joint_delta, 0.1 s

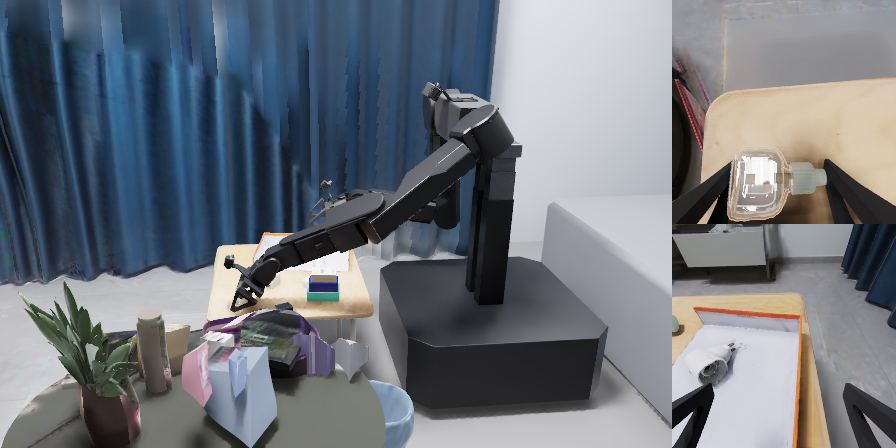R joints 5 4 -2 -105 -6 0 33, 435 -232 107, 92 0 -39, -2 -100 -3, 99. L joints 56 -13 -75 30 73 11 -24, 680 194 19, 64 -7 -76, -9 -100 2, 66. Camera 575 1781 824, -10 -93 -34, -99 11 0

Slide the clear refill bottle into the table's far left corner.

L509517493448495463511493
